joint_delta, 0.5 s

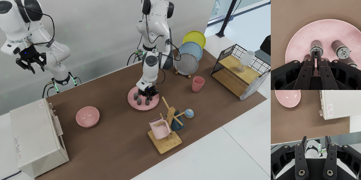R joints 11 -38 -17 -115 -11 78 7, 318 -501 410, 0 0 -100, -16 -99 0, 44. L joints -22 24 -19 -97 8 120 -8, 550 50 78, -2 1 -100, -53 -85 1, 7. Camera 1169 -395 1100, -55 31 -78, 49 87 0

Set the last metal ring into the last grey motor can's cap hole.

R500500500500500500500499 L499496501488500516496493
